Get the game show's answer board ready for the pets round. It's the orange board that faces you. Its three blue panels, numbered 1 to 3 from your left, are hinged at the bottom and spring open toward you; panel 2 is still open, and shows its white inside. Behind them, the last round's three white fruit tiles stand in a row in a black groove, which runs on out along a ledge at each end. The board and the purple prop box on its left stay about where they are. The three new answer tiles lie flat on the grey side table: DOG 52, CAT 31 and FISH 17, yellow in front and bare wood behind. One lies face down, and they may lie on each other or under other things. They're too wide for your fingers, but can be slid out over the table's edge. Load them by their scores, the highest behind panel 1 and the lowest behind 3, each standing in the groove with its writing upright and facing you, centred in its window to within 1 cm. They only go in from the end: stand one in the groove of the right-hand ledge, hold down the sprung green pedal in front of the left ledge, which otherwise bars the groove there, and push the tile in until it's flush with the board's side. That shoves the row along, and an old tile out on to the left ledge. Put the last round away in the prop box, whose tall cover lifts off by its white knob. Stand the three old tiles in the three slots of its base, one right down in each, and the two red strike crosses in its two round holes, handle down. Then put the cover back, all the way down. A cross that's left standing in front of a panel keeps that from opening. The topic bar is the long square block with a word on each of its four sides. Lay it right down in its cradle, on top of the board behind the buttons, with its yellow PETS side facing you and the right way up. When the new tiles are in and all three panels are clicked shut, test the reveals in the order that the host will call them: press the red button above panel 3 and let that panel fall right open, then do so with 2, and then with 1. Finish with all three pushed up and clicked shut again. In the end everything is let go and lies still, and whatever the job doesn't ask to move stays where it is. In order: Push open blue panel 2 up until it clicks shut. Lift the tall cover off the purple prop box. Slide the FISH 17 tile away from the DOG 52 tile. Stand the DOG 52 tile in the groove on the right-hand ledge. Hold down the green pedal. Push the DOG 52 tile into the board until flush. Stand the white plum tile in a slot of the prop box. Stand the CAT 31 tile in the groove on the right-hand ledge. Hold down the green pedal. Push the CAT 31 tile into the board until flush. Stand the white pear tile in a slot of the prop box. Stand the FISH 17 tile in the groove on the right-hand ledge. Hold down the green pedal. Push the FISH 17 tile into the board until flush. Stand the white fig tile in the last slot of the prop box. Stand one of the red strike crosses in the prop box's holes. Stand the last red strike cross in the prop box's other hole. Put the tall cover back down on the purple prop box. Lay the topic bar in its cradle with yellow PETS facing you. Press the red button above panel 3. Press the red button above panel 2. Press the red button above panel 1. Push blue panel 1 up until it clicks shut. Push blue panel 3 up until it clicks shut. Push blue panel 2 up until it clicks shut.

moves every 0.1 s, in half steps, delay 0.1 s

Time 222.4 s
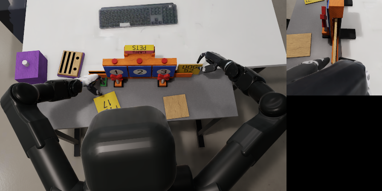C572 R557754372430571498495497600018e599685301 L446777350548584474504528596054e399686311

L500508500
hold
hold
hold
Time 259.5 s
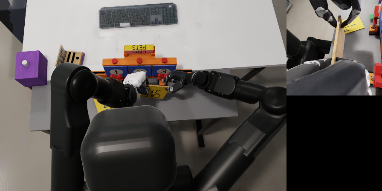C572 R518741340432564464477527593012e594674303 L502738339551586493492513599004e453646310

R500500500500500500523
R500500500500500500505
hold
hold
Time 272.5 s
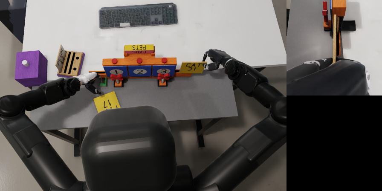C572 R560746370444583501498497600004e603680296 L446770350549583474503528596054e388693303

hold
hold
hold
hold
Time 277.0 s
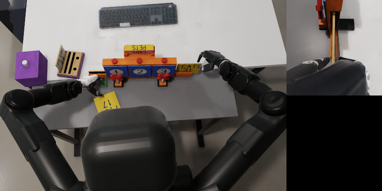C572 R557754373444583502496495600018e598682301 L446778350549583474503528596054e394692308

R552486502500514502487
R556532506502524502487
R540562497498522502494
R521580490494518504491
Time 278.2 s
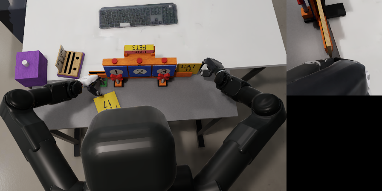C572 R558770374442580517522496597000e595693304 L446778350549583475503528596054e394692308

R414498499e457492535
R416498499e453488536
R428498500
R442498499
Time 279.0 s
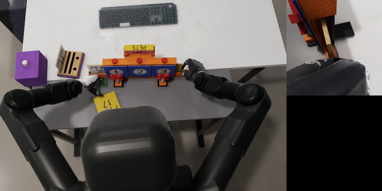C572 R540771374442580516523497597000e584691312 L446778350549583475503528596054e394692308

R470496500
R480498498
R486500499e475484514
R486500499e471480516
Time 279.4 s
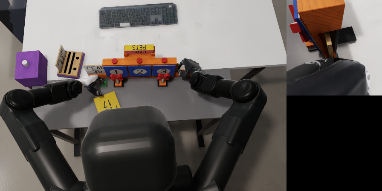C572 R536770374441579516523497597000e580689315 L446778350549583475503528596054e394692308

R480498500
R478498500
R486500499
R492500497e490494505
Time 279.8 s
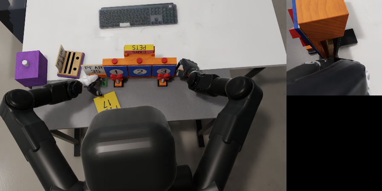C572 R533770374442580516521496598000e577687316 L446778350549583475503528596054e394692308

Re492494503
R496498500
hold
hold
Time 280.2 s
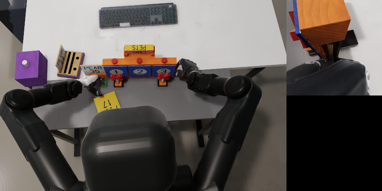C572 R533770374442580516521496598000e576686317 L446778350549583475503528596054e394691308

hold
R519480491500496500500 L500466500
R537462485498494500500 L498434500
R534468471498488498523 L484416501504498496495
R525482464498482496523 L468414503510496495495e470428470
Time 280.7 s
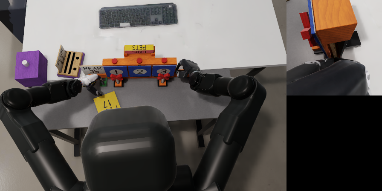C572 R535767371441580512517497599002e578684315 L447772349549583474504528596054e393687307

R510496451494478496515 L460420499513494493500e467432463
R507500468496488498505e506482494 L472446502508496497500
R502500472496488498522 L471450514508496495493
R501500466496482496521 L468446522511496491493
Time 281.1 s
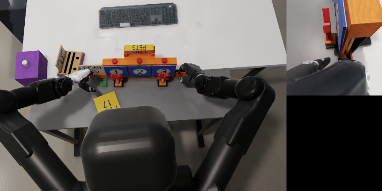C572 R536766364442581503505499600020e582679313 L442760350553583480503522598053e388677301

R497500456496478496512 L456434529513494491500
R504500472496488496505 L464454521510494495500e484472477
R502502470496488496520 L465460533512494495491
R497500464496482496519e517498489 L462460545513496493490
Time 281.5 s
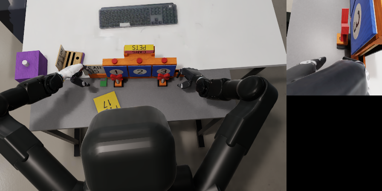C572 R535766357444583495492501600038e583677312 L437751354557581486502515599046e385673297

R494502455494478496511e519498487 L454456555515494491500
R500500474496488498500 L463472535510494495500
R500504472496488496519 L467500534509494493500
R499504468496484496519 L467518538509496493500
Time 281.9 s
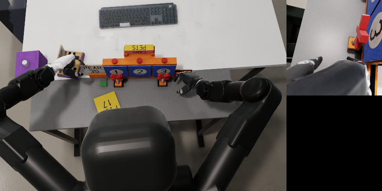C572 R533765350447583486480504598053e585676311 L430744362562579495499507600038e384673296

R495504465496484496511 L461530539508496495500
R500502474496488496500 L472530528506498494500e494552504
R499502484498492498500 L483522517e492542499
R499500484498490498500e511504493 L492514505
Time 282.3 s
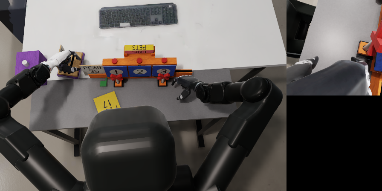C572 R532766344450584479470506595065e585675311 L424748370565576501497501600038e383680297

R500502480498490498500e513504493 L498508498
R500502480498492498500
R504506480496492496500
R503506482496492496500
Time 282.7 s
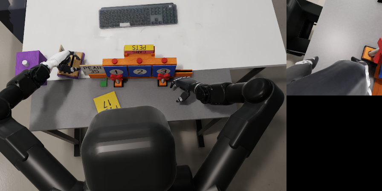C572 R530766341452584475463507593065e586675310 L424749370565576501497501600038e382683297

R501504484498494498500
R499502484498494498500 Le492510493
R501502488498494498500 Le493512491
R502502494 L494500500
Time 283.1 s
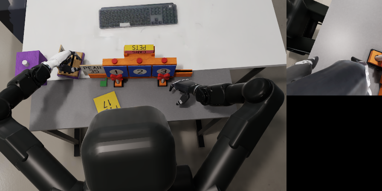C572 R530766338455584471459509591065e586675310 L425749370565576501498501600038e382683297

R504502498 L492502499
L496500500
hold
hold
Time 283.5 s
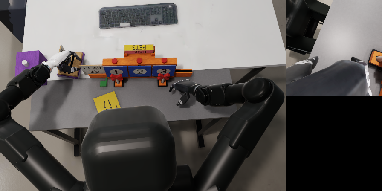C572 R530766337455585471459509591065e586675310 L425749370565576501497501600038e382684296

hold
hold
hold
L510512501500500500495
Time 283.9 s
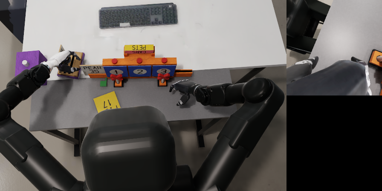C572 R530766337455585471458509590065e586675310 L424749370565576501497501600038e382684296

L518524499500500500495
L526534500500500500493
L534536499
L524524498500502498472
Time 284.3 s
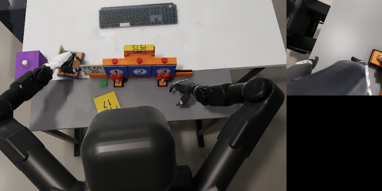C572 R530766337455585471458509590065e586675310 L427754370565576502496501600029e383686297

L514510499500502498475
L506502500
L506500500
L506500500
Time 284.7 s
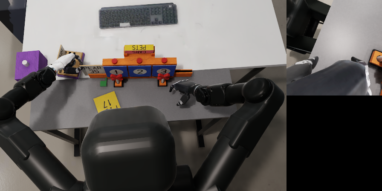C572 R530766337456585471458510590065e586675310 L428755370565576501497501600004e383687298

L506500500
L500482500
L492464501
L492440501
L490424501e482462476
L494442504e485476481
L496468506
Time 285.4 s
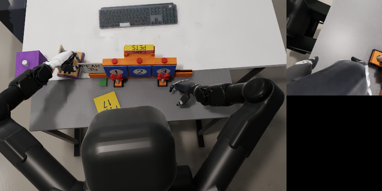C572 R530766337456585471458510590065e586675310 L427747369565576500498502600004e382683296

L496492500
L498496498
L496496500
L498496502
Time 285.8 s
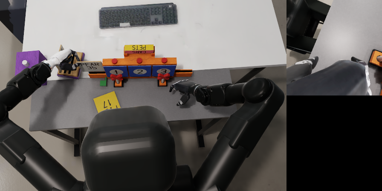C572 R530766337456585471458510590065e586675310 L427745369566575501497501600004e381683295

L498496502
hold
hold
hold
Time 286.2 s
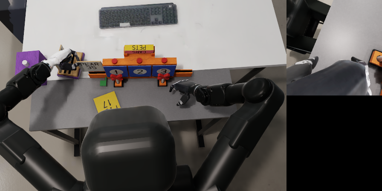C572 R530766337456585471458510590065e585675311 L427744369566575501497501600004e381682295

hold
R470502494 L496500502500490500500
R441504487 L490500505500478500500
R421506480500498504500 L490498505500474500500
R441502483498496504500 L496498502500484500500
R445506490498498504500 L496496502500486498500
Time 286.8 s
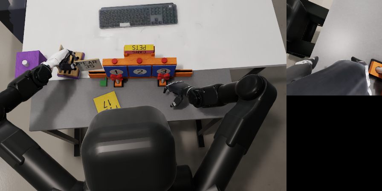C572 R521767335455584471459509591065e580676313 L425745370564577509485502599004e380682294

R434512495 L490498505500478498500
R420514494e427514534 L488498505500474498500
R441510489e438502527 L496498502500484498500
R442506493500496502500 L496498502500484498500e509482507
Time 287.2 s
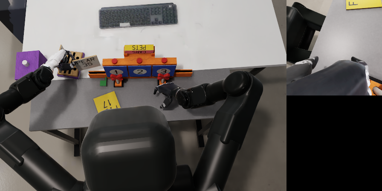C572 R508769334454583470458510590065e571679318 L423745371562576518470502595004e380680293

R434506501500500504500 L490500505500478500500e513476511
R422508500 L490500505500476502500
R442506495e434500517 L502500502500488500500
R444508494500498504500e433498515 L500502502500486500500
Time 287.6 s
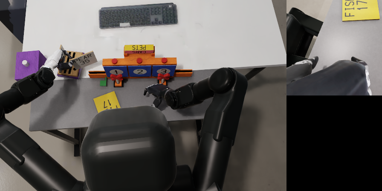C572 R499770334452582470459510591065e561680322 L421744373560576527457501590004e381678294

R434506497 L494504504500478500500e519480516
R418504500502498504500 L494504504498476500500e524476520
R442502495 L504498504500488502500
R444502496e439500505 L500498506500488500500
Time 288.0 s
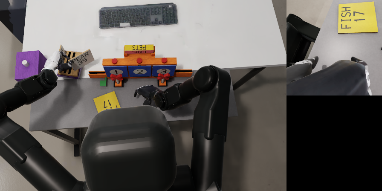C572 R486771333450581468458509590065e548682324 L418744373555576535444502583004e383675296

R436504493500502502500e428500502 L494502506500480500500
R416502491 L492504503498474500500e526480522
R439500491 L502504502498486500500e530474522
R440500493500498504500 L504500504500488502500
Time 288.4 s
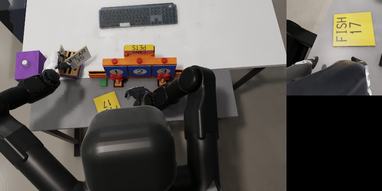C572 R475772331449580468458509590066e537683324 L416745374550576541433503574004e386674298

R436504497 L495496508502480502500
R424506496500500502500e423504490 L494502506500476500500
R443504489e435498491 L498504502500486500500e530480520
R470498494e472500496 L504502502e527480516
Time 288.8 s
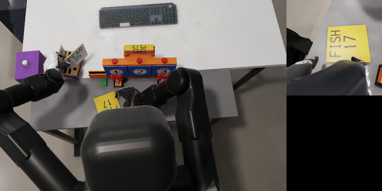C572 R463773331447579468459509591066e529684324 L415744375544575549424503564004e389671301

R464504501500498502500 L500500504500490504500
R471504506e490518499 L500500504500490500500e517492511
R482504501e504520502 L504502502e511496509
R466510497 L498500504500490500500
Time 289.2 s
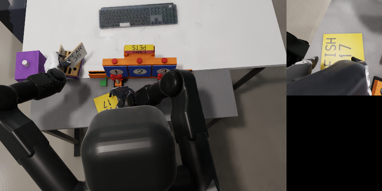C572 R460772333447579469459508591066e525685323 L414744376541576551421502561004e393669303

R470508500e490524499 L496502502498488500500e515496509
R480504498e502522500 Le513496509
R494504494e516522503 Le508498505
R470510500498502502500 L496502504502490500500
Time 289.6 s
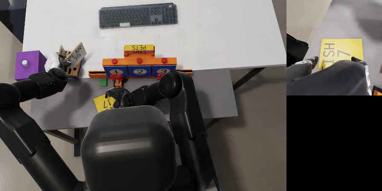C572 R455773332447579469458508590066e524689323 L414744376539576551419503558004e394668304

R472508502 L494502504500488500500
R482504499e492516497 L500504502e517492511
R495504492e508516501 Le515492509
R471514508 L498500504500490502500
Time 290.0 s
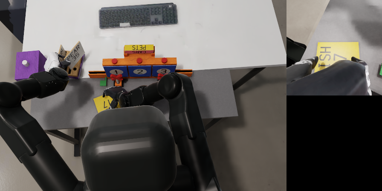C572 R452774333447579469459507591066e523692323 L413744376536576554416503554004e396668305

R473512508e488528495 L498500504500490500500e515498509
R484506505e502526498 L500500504e511498507
R470514504498502504500 L496500506502488500500
R473514506e488528495 L494502504500488500500e513500509
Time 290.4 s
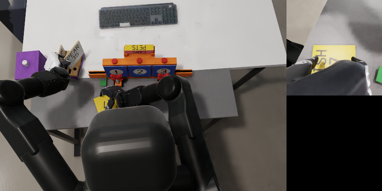C572 R448775335446578469459508591066e522696322 L412744376533576556412503547004e398667306

R484508503e496522496 Le511500507
R474510504 L498502504500492500500
R480510504e491524493 L496500504502492500500e513498507
R478510502 L498500504502494502500
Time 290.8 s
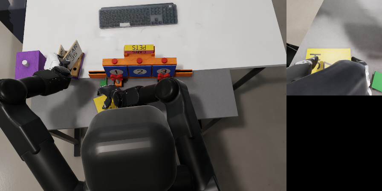C572 R444776337445578470460507591066e521700321 L412744377531576557410504544004e399667307

R488508497 L490500505500480502500
R494506498 L483500509500464502500
R498502498 L485500511500462502500
L489504511500464502500e560498531
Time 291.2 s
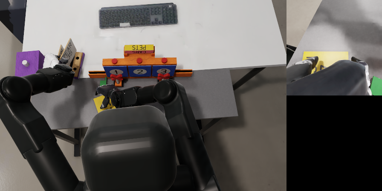C572 R442777337445578469460507591066e520702321 L408743378518576562403503524004e404667310

L489514507500476502500e552500526
L493514508500490504500
L494514506500494502500
L490518499500492502500
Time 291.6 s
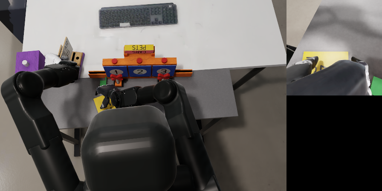C572 R442777337445578469460507591066e520702321 L406745380510576564401503513004e410668313

L492518497500494500500
L490518495
L488516497e508506505
L488516497e508504505
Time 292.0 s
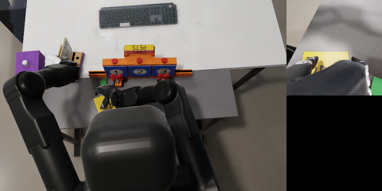C572 R442778337445578469460508591066e520702321 L405747380510576564401503511004e411669314

L492510497
L498506498
L500504500
L500504498
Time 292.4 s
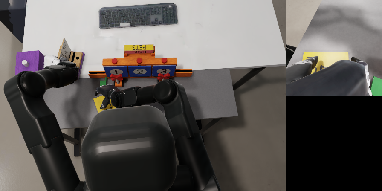C572 R442778337445578469460508591066e520702321 L404748380509576564401503510004e411669314

L500504498
L500504498
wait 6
L498504496500500496500
L496510494501500490500
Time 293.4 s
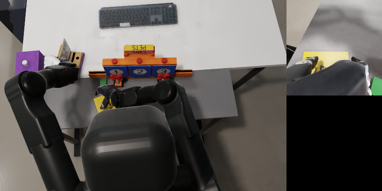C572 R442778337445578469460508591066e520702321 L404748380509576565401503510004e411670314

L494508494499500492500
L488506495
L490506497
L490508497
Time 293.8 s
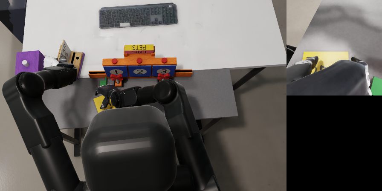C572 R442778337445578469460508591066e520702321 L403750379511576564401507510004e410670314

L490508497
L492504499e484508495
L496500500e484506495
L494500500
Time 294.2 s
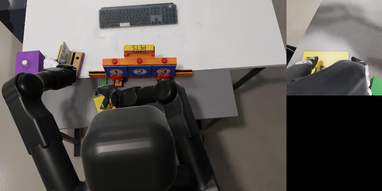C572 R442778337445578469460508591066e520702321 L402752378512576564401507510004e408671314

L496498500
L496498500
L496496502
hold
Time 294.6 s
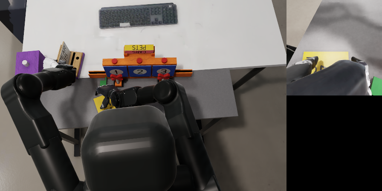C572 R442778337445578469460508591066e520702321 L402752378512576564401507510004e407672313

hold
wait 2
L496504500
L492510497502500498500
L490514495
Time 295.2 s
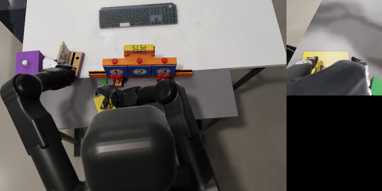C572 R442778337445578469460508591066e520702321 L401752378512576564401507510004e407672313

L494510496
L500510498
L504514500
L504512498
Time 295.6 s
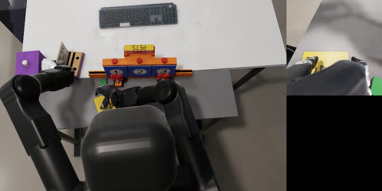C572 R442778337445578469460508591066e520702321 L400753378511575565401507510004e406673313

L504512496
L504510496
L504510496
L504510496
L504510496
L506510496
L506508498
L504508498
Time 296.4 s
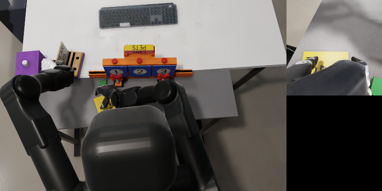C572 R442778337445578469460508591066e520702321 L399753378511575566401507509004e406673313

L504508496
L504506496
L504506496
L504506496
L504506496
L506506498
L506506498
L504506496
L504506496
L504496496
L504484496
L514476499
L520468504
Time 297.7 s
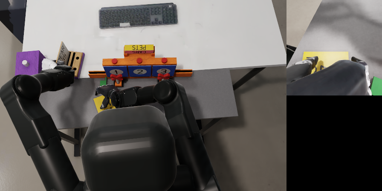C572 R442778337445578469460508591066e520702321 L400753378512575565401507510004e406673313

L523464508
L531462512
L517472511
L501484508
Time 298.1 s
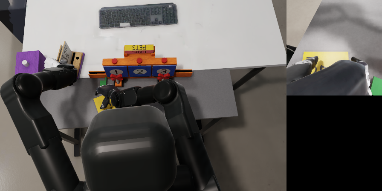C572 R442778337445578469460508591066e520702321 L405750378513576564401509510004e408671313

L492490503
L490494503
L486494503
L488494503
L492490503
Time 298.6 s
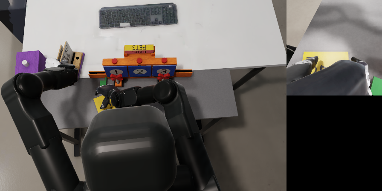C572 R442778337445578469460508591066e520702321 L405751378513576563401509511004e408671313

L494486506
L493486508
L493484508
L494486506
L494488506
L496492504
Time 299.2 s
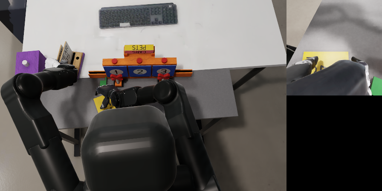C572 R442778337445578469460508591066e520702321 L404751377513576564401509510004e408671313

L498494502
L498494502
L500496502
hold
